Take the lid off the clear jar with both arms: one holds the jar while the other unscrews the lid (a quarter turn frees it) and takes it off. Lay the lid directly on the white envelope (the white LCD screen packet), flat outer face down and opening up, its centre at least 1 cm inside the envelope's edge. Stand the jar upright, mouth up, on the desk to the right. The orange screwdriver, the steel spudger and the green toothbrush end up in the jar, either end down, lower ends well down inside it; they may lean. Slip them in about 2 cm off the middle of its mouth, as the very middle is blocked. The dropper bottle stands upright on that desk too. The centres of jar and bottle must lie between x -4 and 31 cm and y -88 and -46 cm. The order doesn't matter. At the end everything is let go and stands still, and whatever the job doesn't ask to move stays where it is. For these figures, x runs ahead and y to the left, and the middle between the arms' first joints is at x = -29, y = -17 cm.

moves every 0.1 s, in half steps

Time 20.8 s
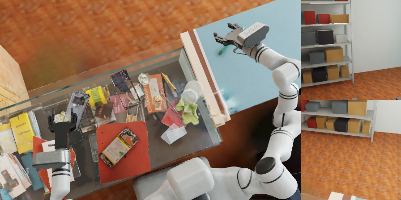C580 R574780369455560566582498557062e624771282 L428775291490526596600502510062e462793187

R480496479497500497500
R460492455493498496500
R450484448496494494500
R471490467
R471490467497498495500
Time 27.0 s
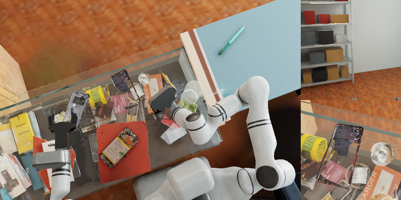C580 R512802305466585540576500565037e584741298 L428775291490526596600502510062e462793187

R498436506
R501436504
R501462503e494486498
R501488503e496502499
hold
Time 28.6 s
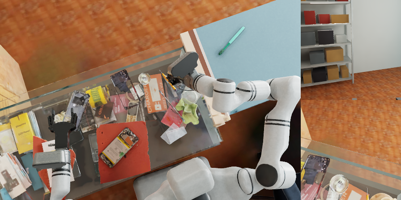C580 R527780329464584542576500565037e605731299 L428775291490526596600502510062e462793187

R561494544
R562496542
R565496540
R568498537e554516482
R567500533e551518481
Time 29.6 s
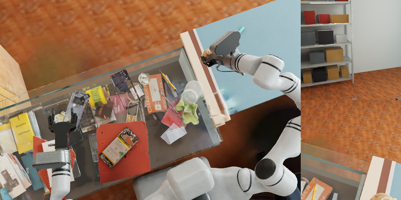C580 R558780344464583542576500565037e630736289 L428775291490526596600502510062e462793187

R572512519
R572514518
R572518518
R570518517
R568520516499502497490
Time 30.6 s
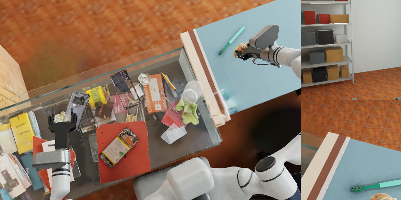C580 R593789353466584542576498565037e645742276 L428775291490526596600502510062e462793187

R533518509
R523518506
R527520507
R531524508
R523518508
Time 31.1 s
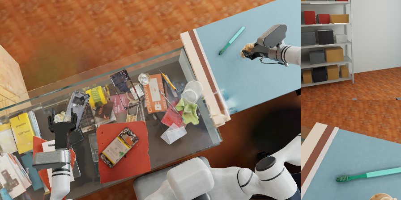C580 R603796355466585541576499565037e645745274 L428775291490526596600502510062e462793187

R515516505
R511514504
R508514503
R507512504
R503514503
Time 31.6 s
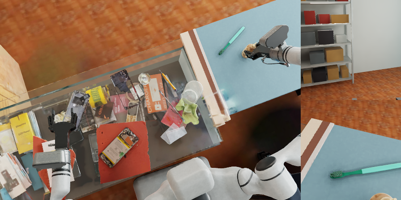C580 R605799356466585541577500564037e646747274 L428775291490526596600502510062e462793187

R502516501
R500514500
R500508500500498500525
R500502500500498500525
R498502499497500501518
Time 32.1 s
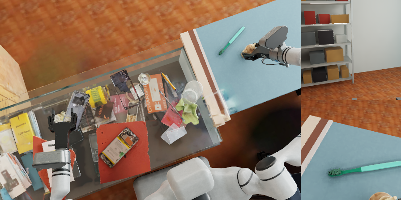C580 R605801356466585541576500564059e646749273 L428775291490526596600502510062e462793187

hold
hold
hold
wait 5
R516486478
R533474458
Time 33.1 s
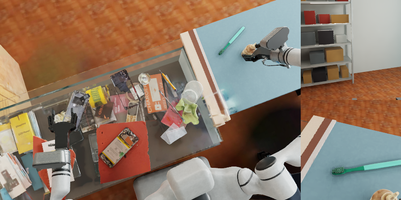C580 R606799353465585540576501565061e647748271 L428775291490526596600502510062e462793187

R535480444501494503500
R525490437501486504500
R503502434501480511500
R483506436502474513500
R462512443501472517500
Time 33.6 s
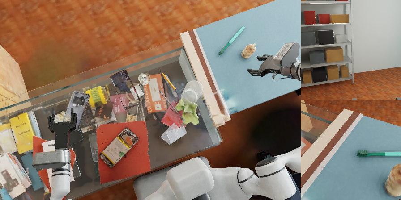C580 R606797338451580534562504579061e652751261 L428775291490526596600502510062e462793187

R449510456503470518500
R442508466504470520500
R438506471504470520500
R435504472506470521500
R437506473506470521500
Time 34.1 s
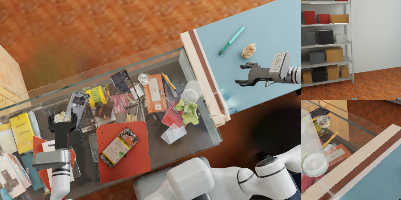C580 R591799329430569520535508593061e649759262 L428775291490526596600502510062e462793187

R440506472504470520500
R440502472504468520500
R442500472506468521500
R442500472506470521500
R446500472504474518500
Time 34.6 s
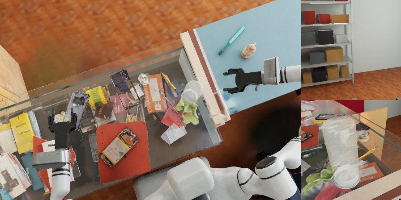C580 R577800322416554501505506600061e642765269 L428775291490526596600502510062e462793187

R455500477503478516500
R464502482504480512500
R480502489502490507500
R484502491500492506500
R482504490502490507500
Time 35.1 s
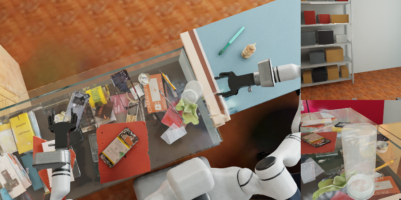C580 R570800318412548492492503600061e638767272 L428775291490526596600502510062e462793187

R482502492500490506500
R486502491501492504500
R488502492503494505500
R488504492501492504500
R485504493501492504500
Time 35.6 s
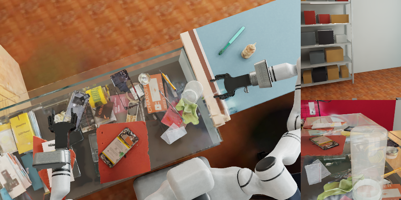C580 R566801316411543485484500599061e635768275 L428775291490526596600502510062e462793187

R489502496
R497502497
hold
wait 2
R475514494
R448526485
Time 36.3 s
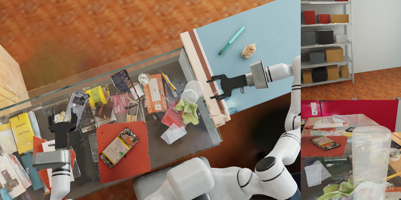C580 R562803314411543484483500598061e633770275 L428775291490526596600502510062e462793187

R456522486
R463518490
R458520493
R461516491
R468512494
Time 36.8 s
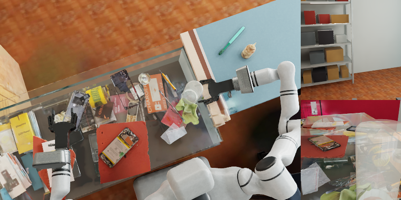C580 R552807312411543484482500598061e630776273 L428775291490526596600502510062e462793187

R478506495
R484502497
R486500498
R486502498
R492502499
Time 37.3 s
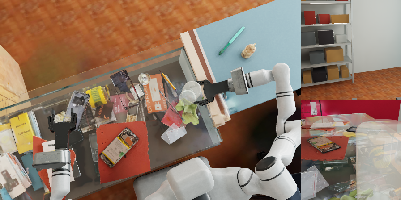C580 R548808311411542484482500598061e629777272 L428775291490526596600502510062e462793187

hold
R499500502500500500477
R499500502500500500477
R500500500500500500479
R500500500500500500479
R500500500500500500479
R500474500
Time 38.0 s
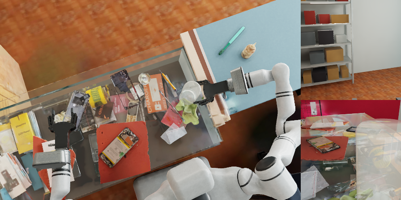C580 R547807311411542484483501598060e629777272 L428775291490526596600502510062e462793187

R500450500
R499436502
R499438502
R499462502
R501488503
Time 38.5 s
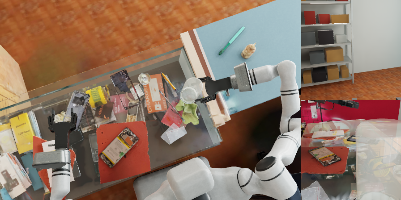C580 R547796311411542484483500598060e631773274 L428775291490526596600502510062e462793187

hold
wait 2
R510484501513490494490
R520470502525482489490
R523470506529480489490
R522478503530480487490
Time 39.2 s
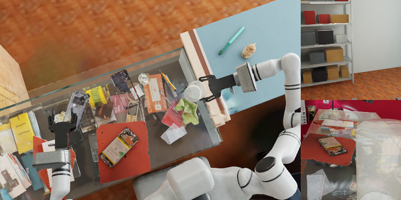C580 R551791311416551481470486594060e632767278 L428775291490526596600502510062e462793187

R522486505528480486490
R522492505528480486490
R523496508526480485490
R523498506528480484490
R523498508528480484490
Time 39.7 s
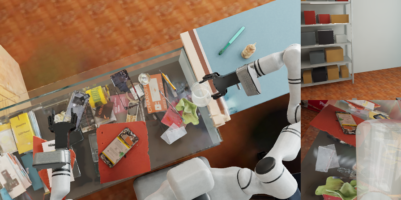C580 R557790312428566481451469581060e632759283 L428775291490526596600502510062e462793187

R523498506528478486490
R524496510526480485490
R526494511527480483490
R528492511528480484490
R528490511528480484490
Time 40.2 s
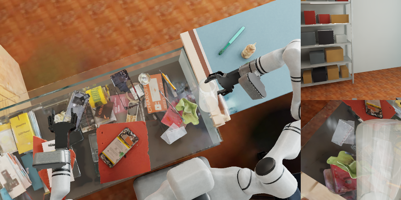C580 R564789314441579487432459560060e633751286 L428775291490526596600502510062e462793187

R530490512526480485490
R530488512526478485490
R529488514527478483490e513456498 Le497496491
R529486514527480483490e516456495 Le497496491
R528486516526480485490
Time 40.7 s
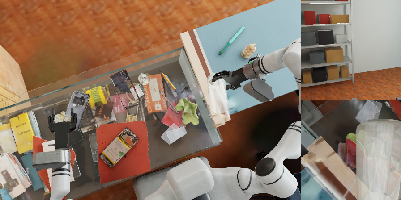C580 R571786318454589496416458535060e635742286 L428775291490526596600502510062e462793186

R528490516527478483490
R526494517527478483490
R524496516527478483490
R524500516525480483490e514476490
R522504516524478485490e515478488
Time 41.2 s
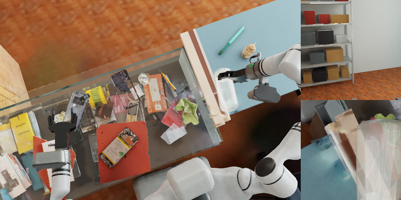C580 R577786322467594510406466507060e636738285 L428775291490526596600502510062e462793186

R520508515524478485490
R520514515525480483490
R515520513525480483490
R513524513525478483490
R508528509524478485490
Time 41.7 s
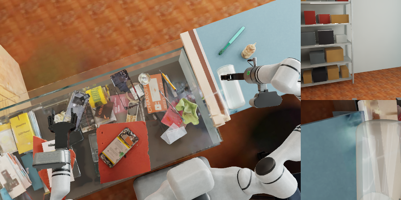C580 R581789325477594525403481483060e639738282 L428775291490526596600502510062e462793186

R504532506524478485490
R503534503520482485490
R499532502518484489490
R497528501513488494490
R500526500505494497490
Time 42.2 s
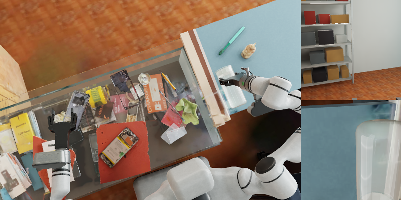C580 R582797327483591538406496466060e641743280 L428775291490526596600502510062e462793185

R500522500
R499522497
R499514497500500500514 L518502502505512510500
R498506499 L537502504510522522500
R498506499485500495500 L544506502510524520500
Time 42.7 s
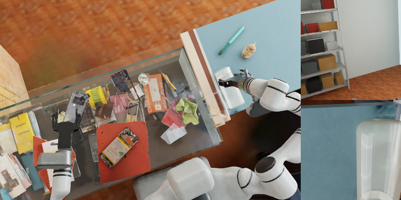C580 R582800327483591539406497465061e642745279 L432775292497522597599511501062e463793185

R498508499468500489500 L544506502510524520500
R494502504464498488500 L542508501510524520500
R492500506466498489500 L544508502510526520500e503498491
R491502503464498488500 L544508500510526520500e499498491
R489504501464498488500 L540508499511524523500
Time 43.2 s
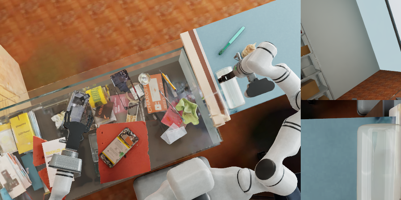C580 R583803327496600505406497465062e626738292 L445776292518513598590537478062e465794183

R490504499479500493500 L545508498511524523500
R488504498 L547506499511526523500
R496504499 L547508499511526523500
Re505488497 L547508499511526523500
R499504497500500500476e508486496 L547508497511526523500
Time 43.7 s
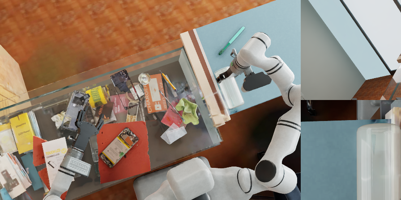C580 R582803327498600499406497465062e620736295 L457778291538509592572559465062e463794186

R498502499499500502476 L546508496511526523500
R498484499499500502477 L546510496511526523500
R497464497499500502477 L546510496513526523500
R488450492499498504477 L544510494513526523500
R477448486496498507490 L544510494511526523500
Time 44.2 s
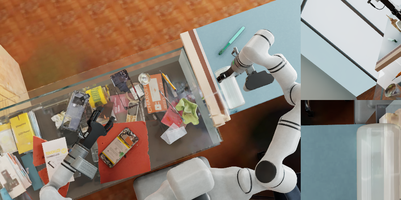C580 R580796325495600497407495465062e620732295 L469781290556509582548578459062e459792190

R459456478491496514490 L542510493512524521500
R447466470490492518490e494478500 L540510492512524521500
R459480476494494513490e501482498 L527508494508516513500
R457490477496496513490 L522506497506514513500
R443498468492494516490 L527510494510518516500
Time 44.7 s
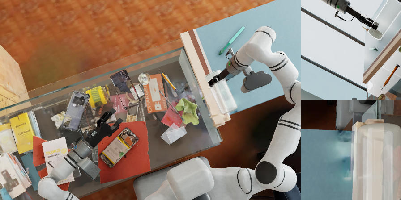C580 R568790319483598490410480461062e618729295 L477784288568512572527588460062e456791195

R442502466490494518490 L527510494510518516500
R442506466490494518490 L527510494508518515500
R439508463490494518490 L529510495510518516500
R440508463491494516490 L527510494510518516500
R440506463490494518490 L526512492510518516500
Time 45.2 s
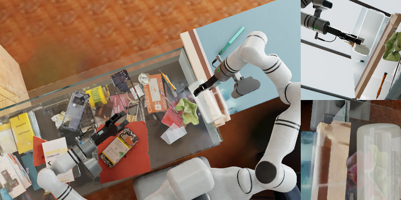C580 R553791310469593481417463459062e616735296 L484787286577516562508594466062e454789199

R437502460489494520490 L526512492510518516500
R443502462490494518490 L525512494508518515500
R441502462490494518490 L525512494510518516500
R437504460487494519490 L525512494511518516500
R441502462488494517490 L523512493510518516500
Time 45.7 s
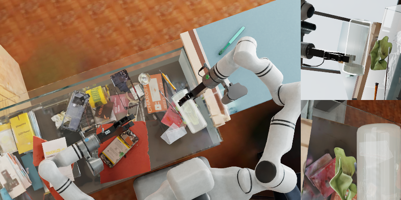C580 R538791300455585471426447458062e613742297 L491790284583523550489596475062e452787204

R443506462490494518490 L523512493508518515500
R441510462492494518490 L523512493510518516500
R447512463491494516490 L523512493510516514500
R467508479494496511490 L514508496506510508500
R474510483495496509490 L504502499
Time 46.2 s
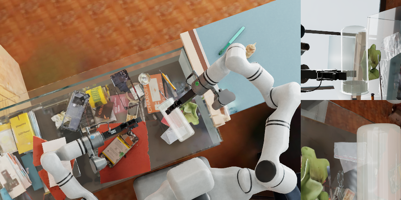C580 R526793293447576464436435459062e610749297 L495792283586528542477596483062e450786207

R472512482495496509490
R474512483496498507490
R480510485496498507490
R483508488496498505490
R486508491497500503490
